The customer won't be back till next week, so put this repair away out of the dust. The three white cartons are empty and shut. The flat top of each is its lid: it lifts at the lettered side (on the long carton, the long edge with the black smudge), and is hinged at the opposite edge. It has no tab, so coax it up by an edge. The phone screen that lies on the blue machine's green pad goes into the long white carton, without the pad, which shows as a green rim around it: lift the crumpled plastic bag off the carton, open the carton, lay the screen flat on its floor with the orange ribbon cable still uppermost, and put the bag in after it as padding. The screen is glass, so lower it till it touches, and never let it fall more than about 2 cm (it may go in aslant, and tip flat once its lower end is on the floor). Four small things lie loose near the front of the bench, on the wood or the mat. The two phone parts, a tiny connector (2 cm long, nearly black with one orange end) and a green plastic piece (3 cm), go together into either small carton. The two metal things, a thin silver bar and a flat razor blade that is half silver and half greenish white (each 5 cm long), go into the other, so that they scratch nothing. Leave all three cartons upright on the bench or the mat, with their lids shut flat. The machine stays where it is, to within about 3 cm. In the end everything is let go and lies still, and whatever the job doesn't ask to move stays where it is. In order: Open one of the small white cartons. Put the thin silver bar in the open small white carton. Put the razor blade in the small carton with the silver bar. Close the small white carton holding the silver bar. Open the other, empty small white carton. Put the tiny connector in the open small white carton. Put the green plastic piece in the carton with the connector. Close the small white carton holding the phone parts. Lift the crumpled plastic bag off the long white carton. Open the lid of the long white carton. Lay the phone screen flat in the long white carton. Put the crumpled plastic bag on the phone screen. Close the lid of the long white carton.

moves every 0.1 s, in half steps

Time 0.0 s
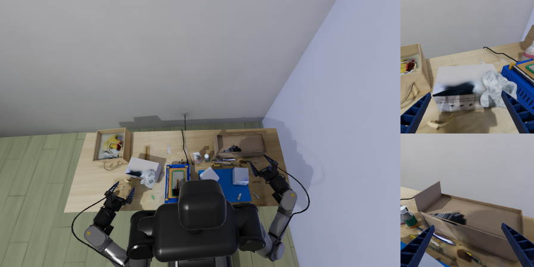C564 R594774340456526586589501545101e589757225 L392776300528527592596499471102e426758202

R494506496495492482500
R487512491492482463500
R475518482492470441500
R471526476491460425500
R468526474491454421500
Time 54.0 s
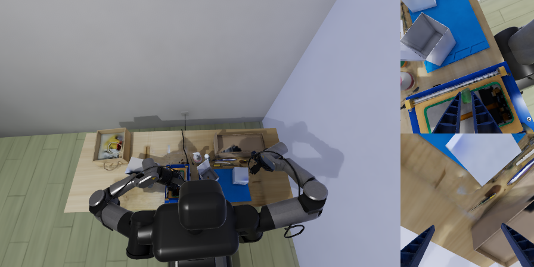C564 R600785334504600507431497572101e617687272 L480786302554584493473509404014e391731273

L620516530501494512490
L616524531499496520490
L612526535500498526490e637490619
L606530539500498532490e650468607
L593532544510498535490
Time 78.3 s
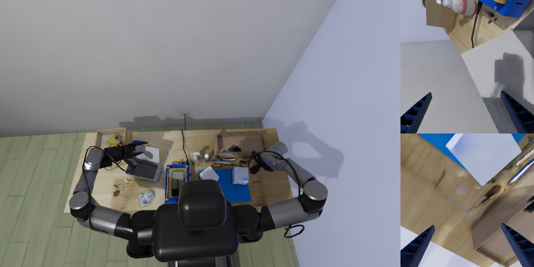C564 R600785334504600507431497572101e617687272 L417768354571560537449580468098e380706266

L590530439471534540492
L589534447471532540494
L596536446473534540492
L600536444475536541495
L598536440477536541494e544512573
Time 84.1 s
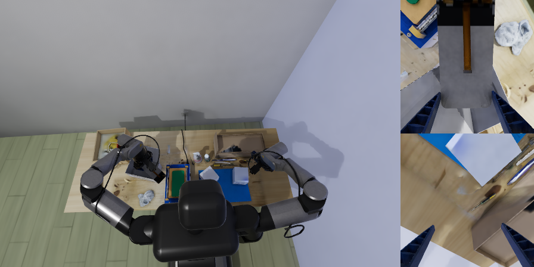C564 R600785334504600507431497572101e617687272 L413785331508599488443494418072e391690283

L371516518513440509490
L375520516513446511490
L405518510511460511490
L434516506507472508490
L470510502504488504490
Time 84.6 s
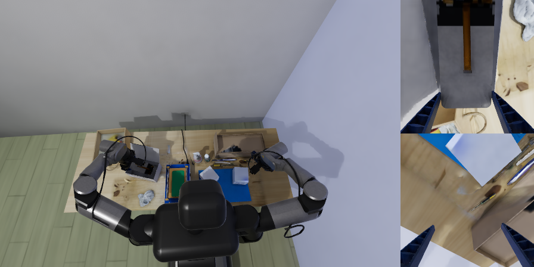C564 R600785334504600507431497572101e617687272 L390789335502600500477500403072e386691277

L488504499e494510494
Le496510496
hold
hold
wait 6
L502514500500500504490
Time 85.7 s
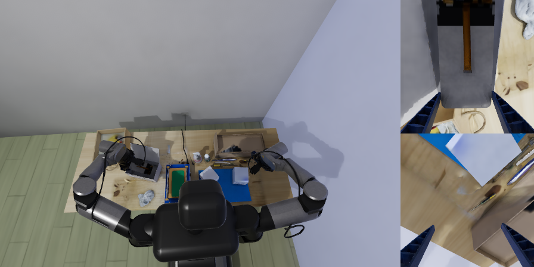C564 R600785334504600507431497572101e617687272 L389789335501600500478500402072e386692276

L504528500502498508490
L510538499503500510490
L510540499503502514490
L512540497503502518490
L514538497505502520490
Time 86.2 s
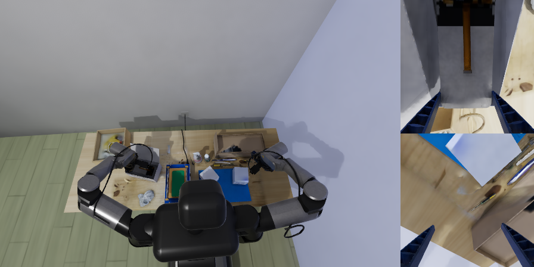C564 R600785334504600507431497572101e617687272 L390798334487599503480501402072e387694279

L514536499505504522490
L516538499505504522490e511532523
L514534499503504518490e509538519
L514534495501502514490
L508524498502500508490
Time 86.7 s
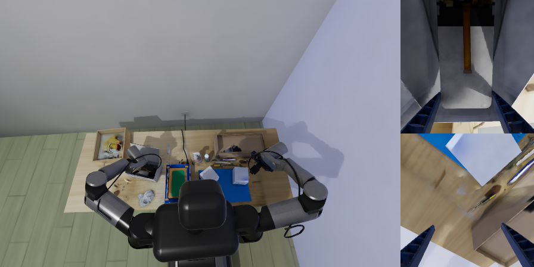C564 R600785334504600507431497572101e617687272 L392806334470595507479501402072e390700284

L506518498
L500512498
L502510500
L502506500498502500514
L504504500500502500507
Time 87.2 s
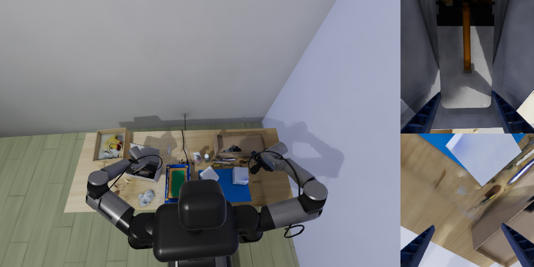C564 R600785334504600507431497572101e617687272 L392808334470595507478501402077e390702285

L504504500500500500505e496510496
L502504498e496510496
hold
hold
hold
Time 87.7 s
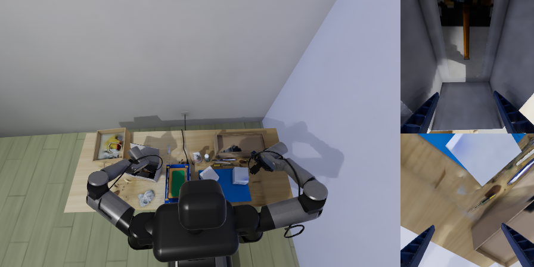C564 R600785334504600507431497572101e617687272 L392808334470595507478501402079e390702284

L496474500500500500495
L492448502500500500495
L495420490492520498500
L502408472484540497500
L523434447478558497510
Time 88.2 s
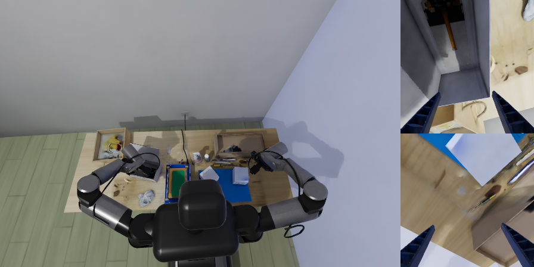C564 R600785334504600507431497572101e617687272 L392795330472596504463493407075e387695279

L544466431472576494510
L551492417469582490513
L549504415471580488508
L547518415475582484509
L544528413479582483506
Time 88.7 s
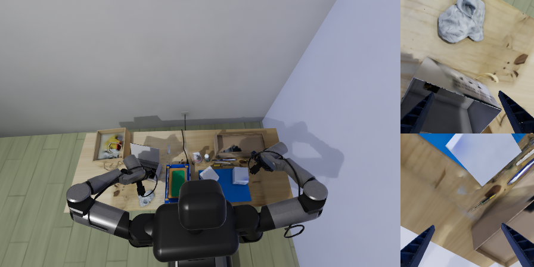C564 R600785334504600507431497572101e617687272 L405793310482598496409482463093e383690269

L536542410483578479507e479510449
L534552410486576475500e479514449
L523572425491560479500
L514588441497546484500
L506578462497524490500
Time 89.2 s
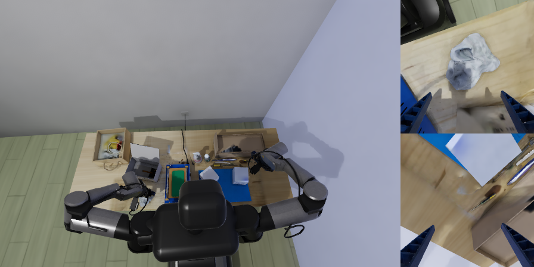C564 R600785334504600507431497572101e617687272 L413811290498600494404500527100e379695261

L499560482498506498500
L498532500
L500510498
hold
hold
L500518502
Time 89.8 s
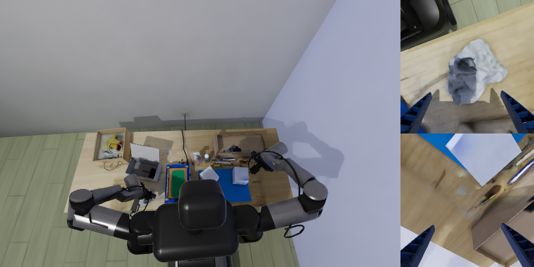C564 R600785334504600507431497572101e617687272 L413817288498600493404500529100e379698263

L498534504
L498540500
L498536500
L500520498500500500460
L500506500500500500460e498512494
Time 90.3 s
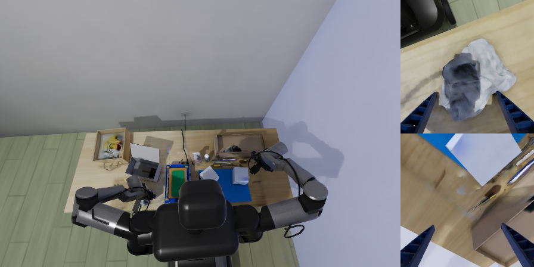C564 R600785334504600507431497572101e617687272 L413825289498600494404500529078e380704266

L500500502500500500470e497508492
L498500502500498500486
L496492502500500500490
L496484502500500500490
L498466502500500500490
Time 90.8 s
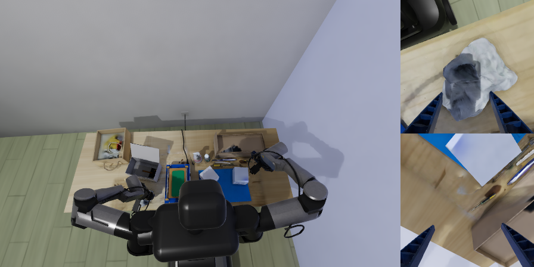C564 R600785334504600507431497572101e617687272 L413823288499600493404501529066e379703264

L498450504
L500466508
L500488506
hold
L498498504
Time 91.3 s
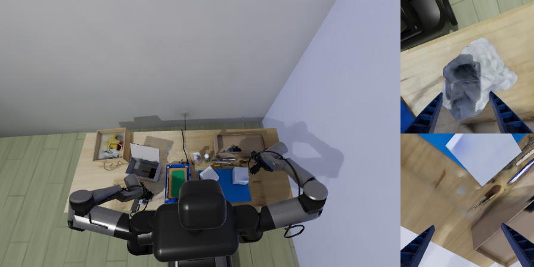C564 R600785334504600507431497572101e617687272 L413818288499600493404501529066e379700263

L498498504
L498498504
hold
hold
hold
L504470504498502504490
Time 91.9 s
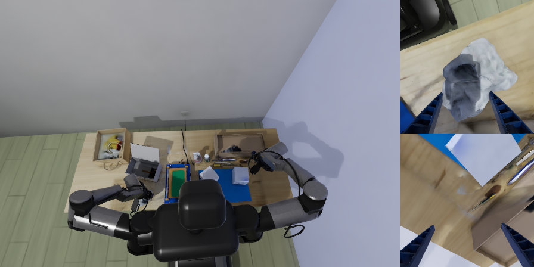C564 R600785334504600507431497572101e617687272 L413817289499600493404501529066e379700262

L508440506496504506490
L522410535490514507490
L531394556483524511490
L530404594492530502490
L519422611497532492490
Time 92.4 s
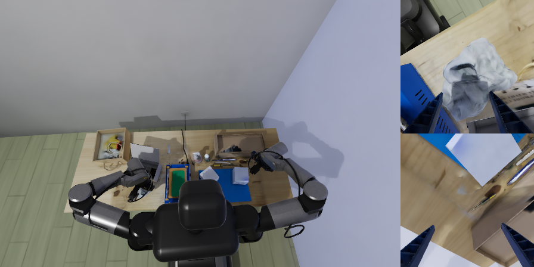C564 R600785334504600507431497572101e617687272 L417795300491598482411501546066e382694270

L495458620509526485490
L480488623519522477490
L463506612525520480490
L457510608529518484490e491522489
L463508578525514490490e491522487
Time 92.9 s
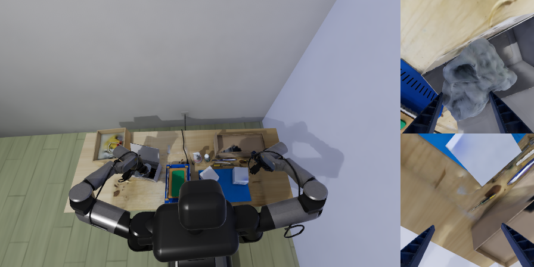C564 R600785334504600507431497572101e617687272 L410792329505600502424503565066e383695271

L473504552518510493490
L486502525510504497490
L496500508
hold
hold
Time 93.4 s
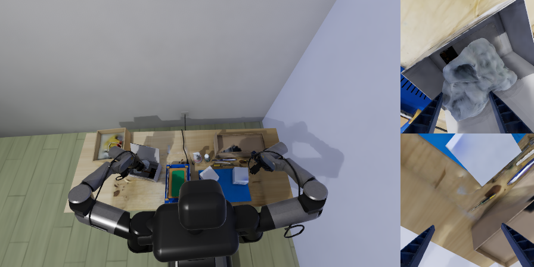C564 R600785334504600507431497572101e617687272 L408793334507599508426500568065e382697270

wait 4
L502522502
L502544500
L502570496
L500580496
L500584494
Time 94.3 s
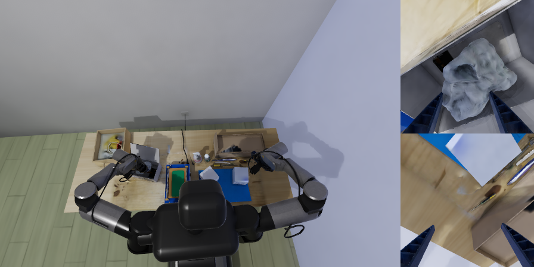C564 R600785334504600507431497572101e617687272 L408806335507599509426499567065e383703273

L500584494
L500570494
L502556494
L502534498e506532502
L502522496e502524500
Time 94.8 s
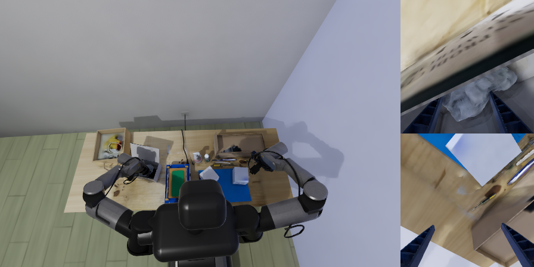C564 R600785334504600507431497572101e617687272 L408820334507599508426500567065e385712276

L500508498498500500520
L502504500498502500520
L502500500500502500513
hold
hold
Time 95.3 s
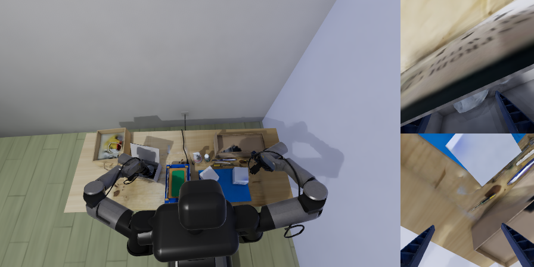C564 R600785334504600507431497572101e617687272 L408821334507599508427500568084e385712275

hold
hold
L500472502
L500444500
L500418504500500500492
L500406502500500500492
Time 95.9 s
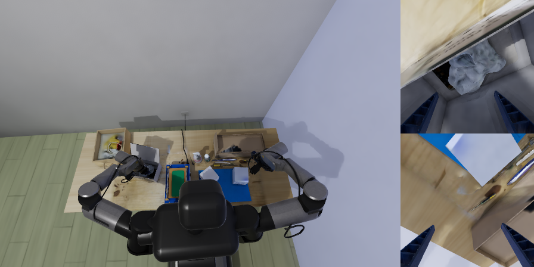C564 R600785334504600507431497572101e617687272 L408811334507599507426501568081e383707274

L501390518502494502486
L500380528502488504489
L503386544504484506478
L503400552505480508482e511486519
L506420559507480508473e516496529
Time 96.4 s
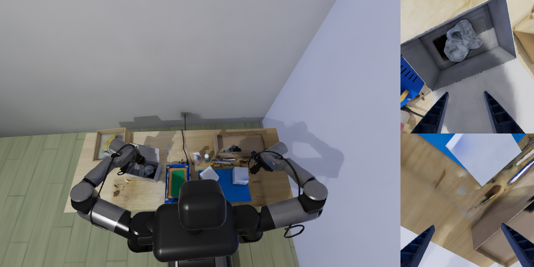C564 R600785334504600507431497572101e617687272 L407783341501600509418496558051e384697274

L508434561508478506481
L506446563508476506473
L508452567508476506481
L510470573505470512481
L509484579503466516490
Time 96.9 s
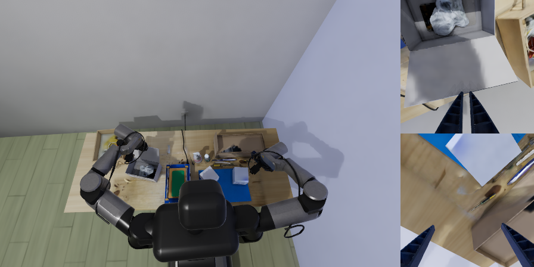C564 R600785334504600507431497572101e617687272 L408770360488598514406485532006e393697287

L511504557499474516492e568494568
L508514535495480516500e563488554
L501508516495490512500
L504502504
hold
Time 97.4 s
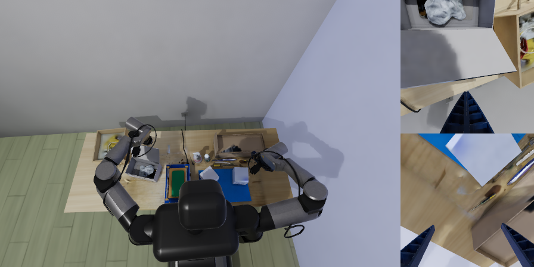C564 R600785334504600507431497572101e617687272 L409772367479597510405477521000e403696297

hold
hold
L503522510
L507542520
L504554506
L499554490
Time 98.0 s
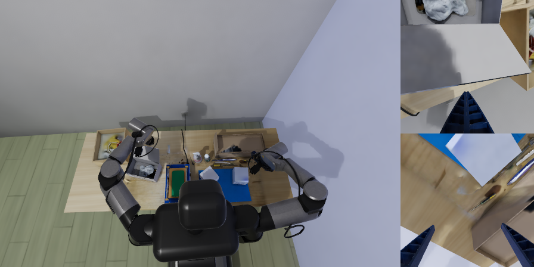C564 R600785334504600507431497572101e617687272 L410779369478597510405477521000e405699298

L492526465e473486480
L485498447e458466465
L478476437
L483472427
L481478419
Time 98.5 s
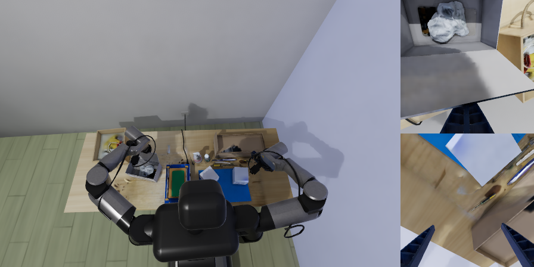C564 R600785334504600507431497572101e617687272 L407777354478597510405477521000e395693288

L481488419
L481502423
L483512427
L484526431
L484534437
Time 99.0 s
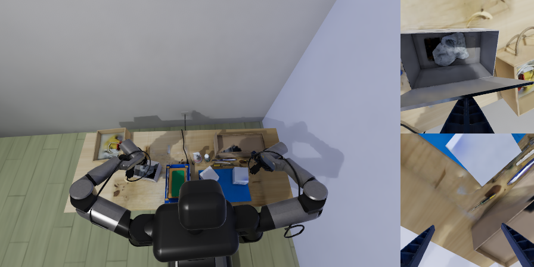C564 R600785334504600507431497572101e617687272 L403779336478597510405476521000e386690275

L486546441
L487552447
L491560453
L492564461
L494558472
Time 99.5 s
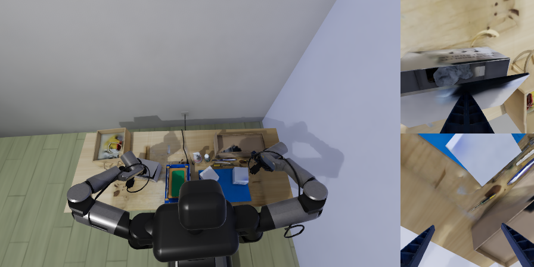C564 R600785334504600507431497572101e617687272 L400793325478597510405476520000e382692270

L497552480
L501538488
L500526492
L500516496
L500512496
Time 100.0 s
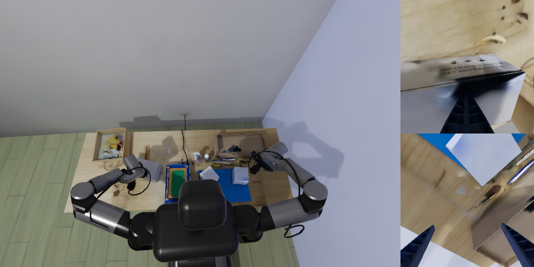C564 R600785334504600507431497572101e617687272 L400800323478597510405476521000e382695271

L500496498
L502482498
L500484500
L500492502
hold
